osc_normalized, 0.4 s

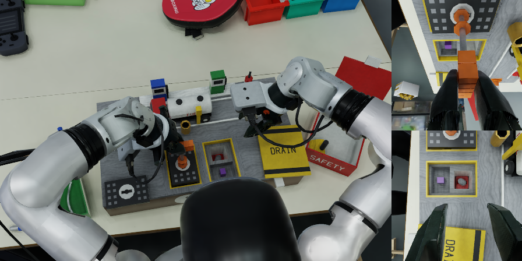R 292 -97 186, -2 50 -87, 100 4 0, 39. L 264 40 182, 3 -47 -88, 100 5 1, 13. Camera -55 55 849, 46 -7 -88, -14 -99 0

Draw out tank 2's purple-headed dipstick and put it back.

[0.000, 0.000, 0.000, 0.000, 0.000, 0.000, 0.03, 0.000, 0.001, -0.054, 0.001, 0.003, 0.018, 1.00]
